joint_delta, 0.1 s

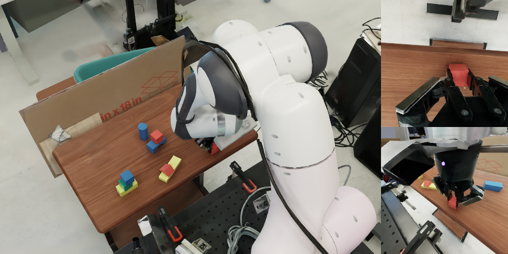R joints 1 29 -11 -138 19 167 -34, 466 -107 24, 0 -1 -100, -13 99 -1, 29. Camera -125 345 1146, 50 -31 -81, -53 -85 0

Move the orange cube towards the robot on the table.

R495499503499502502488471
